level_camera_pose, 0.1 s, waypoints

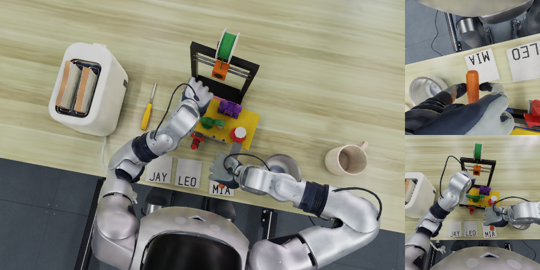R 74 701 5, 18 95 -26, -89 27 38, 16, tips -6 81 132, -3 111 131, -11 81 86, -26 81 86, -39 85 77. L -2 668 196, -13 99 -2, 53 9 84, 35, tips 1 72 135, 0 122 135, 12 82 88, 27 82 88, 40 86 80. Camera 819, 2 98 17, 100 -2 0
R518675251518595474411527538016t500500500i500500500m500500500r500500500l500500500 L500667299487599498553509584035t500500500i500500500m500500500r500500500l500500500

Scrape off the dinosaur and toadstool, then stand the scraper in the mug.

R521668250517595473411527536000 L500667299488599499554508584033
